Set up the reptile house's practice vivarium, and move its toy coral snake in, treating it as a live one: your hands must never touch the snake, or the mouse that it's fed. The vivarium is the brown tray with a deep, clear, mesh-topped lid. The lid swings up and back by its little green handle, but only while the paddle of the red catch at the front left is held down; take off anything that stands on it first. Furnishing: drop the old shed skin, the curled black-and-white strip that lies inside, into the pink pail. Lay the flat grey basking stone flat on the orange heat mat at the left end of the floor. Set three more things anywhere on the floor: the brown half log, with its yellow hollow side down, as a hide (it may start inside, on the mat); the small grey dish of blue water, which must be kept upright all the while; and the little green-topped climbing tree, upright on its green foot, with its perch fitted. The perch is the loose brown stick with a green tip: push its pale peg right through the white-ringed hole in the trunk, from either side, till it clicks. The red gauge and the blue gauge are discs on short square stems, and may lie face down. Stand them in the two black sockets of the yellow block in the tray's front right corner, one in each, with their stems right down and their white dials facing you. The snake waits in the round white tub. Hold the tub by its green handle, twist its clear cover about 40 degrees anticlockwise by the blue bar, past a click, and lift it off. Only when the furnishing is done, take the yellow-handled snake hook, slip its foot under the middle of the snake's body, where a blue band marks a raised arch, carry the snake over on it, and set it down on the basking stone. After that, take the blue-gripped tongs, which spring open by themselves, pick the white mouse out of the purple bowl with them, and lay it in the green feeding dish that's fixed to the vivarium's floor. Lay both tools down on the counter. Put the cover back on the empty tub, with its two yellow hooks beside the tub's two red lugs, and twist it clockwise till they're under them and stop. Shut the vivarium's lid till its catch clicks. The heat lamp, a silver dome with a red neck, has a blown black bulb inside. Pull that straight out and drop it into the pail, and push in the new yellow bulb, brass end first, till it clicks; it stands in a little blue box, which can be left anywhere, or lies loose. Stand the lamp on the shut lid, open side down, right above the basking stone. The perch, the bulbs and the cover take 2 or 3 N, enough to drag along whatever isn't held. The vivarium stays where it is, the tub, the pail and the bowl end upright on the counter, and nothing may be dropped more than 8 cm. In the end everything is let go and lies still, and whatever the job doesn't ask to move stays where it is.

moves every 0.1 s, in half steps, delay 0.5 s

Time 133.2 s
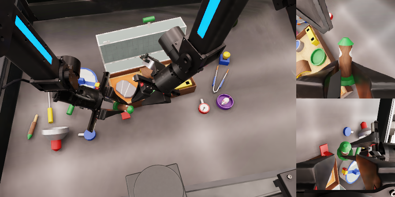C561 R492636320432571482431429486038 L483648322575566507474539412020

L502498499
hold
hold
hold
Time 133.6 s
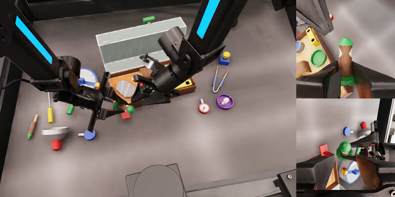C561 R492636320432571482431429486038 L484648322576565506474540412020

R490510497499502498500
R479522494497502495500
R483520493
R487518494
R488518497
R489516495
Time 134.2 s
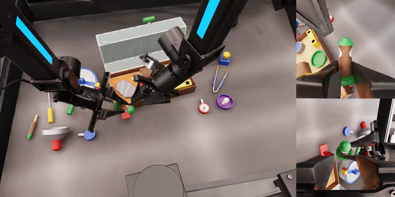C561 R491636320432571482431429486038 L484647321577564506474540412020

R491514495
R490512499
R490512497
R491512495
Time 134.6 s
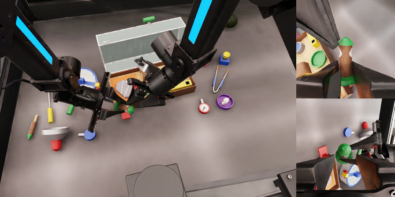C561 R488639319433572482429431487038 L484647321577564506474540412020

R490512497
R490514497
R494510498
R501504498
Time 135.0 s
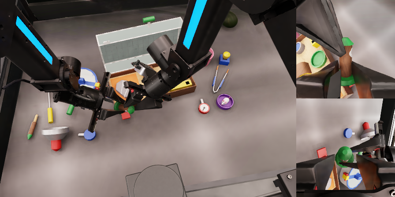C561 R486642318433572482429431487038 L484647321577564506474540412020

hold
R502502499499502498462
R502502499499502498462
R502502499498500499476
